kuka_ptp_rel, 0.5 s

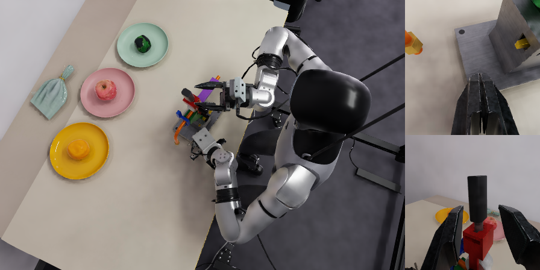R joints -78 -49 72 -47 67 6 -78, 292 12 272, 89 41 17, 39 -91 15, 40. L joints -31 51 -46 -30 -72 34 42, 280 59 31, 71 -34 -62, -44 -90 0, 0. Camera 153 304 972, 12 -27 -96, -91 -40 0

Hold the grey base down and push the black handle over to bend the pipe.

R: PTP_REL {A1 -2.16, A2 2.44, A3 -1.17, A4 7.35, A5 2.24, A6 -0.52, A7 4.56}
R: GRIP(40.5)
L: PTP_REL {A1 1.12, A2 -1.25, A3 -2.01, A4 2.86, A5 3.66, A6 -2.47, A7 -2.12}
